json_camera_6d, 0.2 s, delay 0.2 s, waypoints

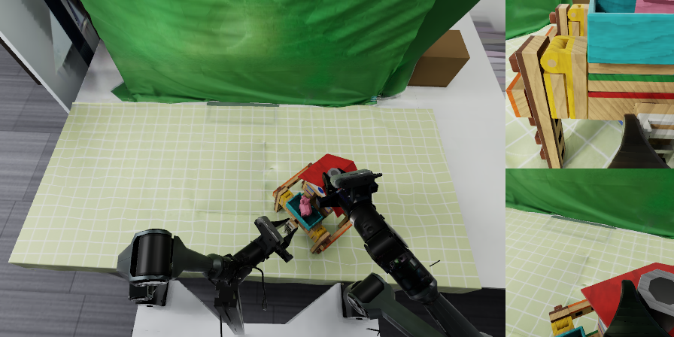R 198 18 743, -26 -57 78, 96 -26 13, 32. L 110 170 880, 76 -41 51, 62 70 -36, 31. Camera 977, 0 -46 -89
{"right": {"position": [0.198, 0.018, 0.743], "rotation": [-0.125, -0.778, -0.616, 0.958, -0.255, 0.129], "gripper": 0.032}, "left": {"position": [0.110, 0.170, 0.880], "rotation": [0.207, -0.585, -0.784, 0.621, 0.698, -0.357], "gripper": 0.031}}

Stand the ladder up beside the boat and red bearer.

{"right": {"position": [0.202, 0.033, 0.768], "rotation": [-0.141, -0.831, -0.538, 0.965, -0.238, 0.114], "gripper": 0.000}, "left": {"position": [0.108, 0.172, 0.890], "rotation": [0.219, -0.587, -0.780, 0.629, 0.695, -0.347], "gripper": 0.000}}
